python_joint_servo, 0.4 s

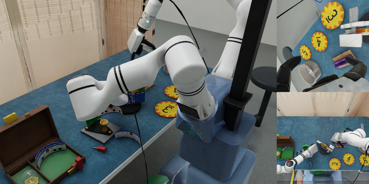R joints 103 -50 -5 -81 -31 -32 -29, 405 -162 234, -41 -36 -84, 57 62 -54, 97, tips -1 72 143, -9 154 156, -18 81 95, -35 85 84, -51 84 72. L joints -43 -87 -33 -103 12 27 144, 408 97 86, 23 22 -95, 41 -91 -11, 2, tips -1 95 114, 20 103 151, 26 76 99, 42 76 86, 54 81 69. Camera -267 719 762, 53 -65 -55, -77 -63 0
right.servo_j([1.800, -0.874, -0.091, -1.411, -0.548, -0.562, -0.504])
right.gripper.move(0.097)
right.move_thumb(-0.001, 0.072, 0.143)
right.move_index(-0.009, 0.154, 0.156)
right.move_middle(-0.018, 0.081, 0.095)
right.move_ring(-0.035, 0.085, 0.084)
right.move_little(-0.051, 0.084, 0.072)
left.servo_j([-0.750, -1.512, -0.579, -1.800, 0.205, 0.470, 2.516])
left.gripper.move(0.002)
left.move_thumb(-0.001, 0.095, 0.114)
left.move_index(0.020, 0.103, 0.151)
left.move_middle(0.026, 0.076, 0.099)
left.move_ring(0.042, 0.076, 0.086)
left.move_little(0.054, 0.081, 0.069)

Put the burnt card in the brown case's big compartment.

right.gripper.move(0.103)
right.move_thumb(0.000, 0.073, 0.142)
right.move_index(-0.009, 0.154, 0.157)
left.servo_j([-0.609, -1.469, -0.667, -1.691, 0.345, 0.024, 2.534])
left.gripper.move(0.000)
